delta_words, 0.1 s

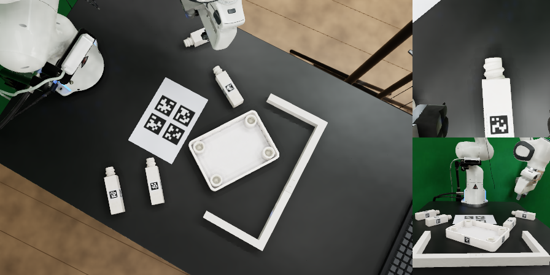R -9 941 474, -35 93 -11, -36 -2 93, 57. Camera 1058, 1 98 18, 100 -1 0

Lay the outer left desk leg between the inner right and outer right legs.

R right 7 down 12 away 3 tipnear 1 open 1
